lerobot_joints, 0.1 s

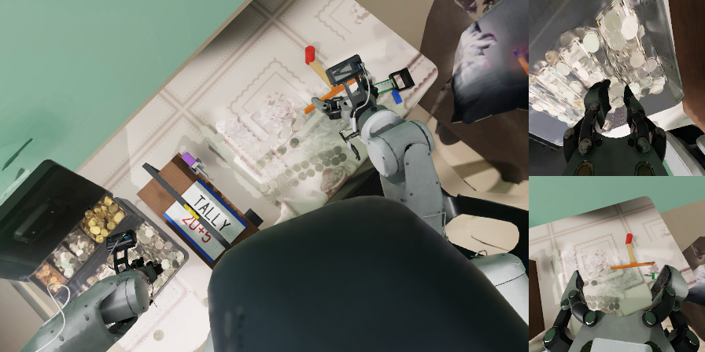R joints -88 -78 92 -127 -78 -4 65, 457 -245 246, 81 11 -58, 16 -99 4, 121. L joints 33 -10 19 -121 -4 38 -15, 207 338 40, 21 0 -98, 0 -100 0, 21. Camera 190 20 1054, 15 -5 -99, -32 -95 0
{"right_j1.pos": -88.4, "right_j2.pos": -78.4, "right_j3.pos": 92.3, "right_j4.pos": -127.3, "right_j5.pos": -77.8, "right_j6.pos": -3.6, "right_j7.pos": 64.8, "right_grip.pos": 100, "left_j1.pos": 32.9, "left_j2.pos": -10.1, "left_j3.pos": 18.8, "left_j4.pos": -121.1, "left_j5.pos": -4.3, "left_j6.pos": 38.5, "left_j7.pos": -14.6, "left_grip.pos": 17}

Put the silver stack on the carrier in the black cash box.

{"right_j1.pos": -88.4, "right_j2.pos": -78.4, "right_j3.pos": 92.3, "right_j4.pos": -127.3, "right_j5.pos": -77.8, "right_j6.pos": -3.6, "right_j7.pos": 64.8, "right_grip.pos": 100, "left_j1.pos": 33.4, "left_j2.pos": -11.0, "left_j3.pos": 18.9, "left_j4.pos": -120.1, "left_j5.pos": -4.7, "left_j6.pos": 38.1, "left_j7.pos": -13.9, "left_grip.pos": 0}
